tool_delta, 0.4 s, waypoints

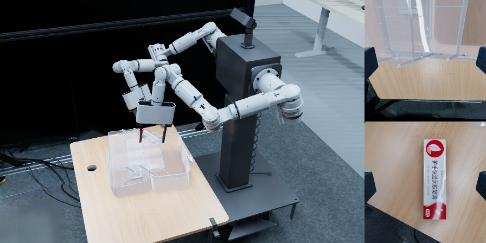R -196 1165 1727, 35 89 -30, -67 1 -74, 94. L -137 1019 1346, -15 98 -11, 97 17 18, 94. Camera 1279, 0 56 83, 100 0 0

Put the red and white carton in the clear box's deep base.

R496502503500500500493 L500500500500500500500
